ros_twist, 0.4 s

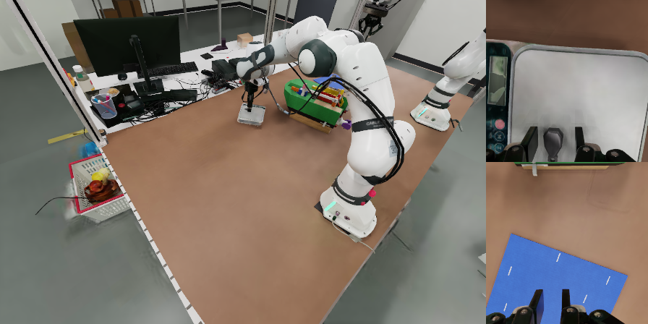R 488 -275 380, 4 1 -100, 97 23 4, 22. L 697 402 57, -3 0 -100, -69 72 2, 40. Camera -50 1170 752, 47 -48 -74, -66 -75 7

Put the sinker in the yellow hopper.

right_twist: {linear: {x: 0.000, y: 0.000, z: 0.000}, angular: {x: 0.00, y: 0.00, z: 0.00}}
right_gripper: {position: 0.022}
left_twist: {linear: {x: 0.001, y: 0.000, z: 0.001}, angular: {x: 0.00, y: -0.01, z: 0.01}}
left_gripper: {position: 0.040}
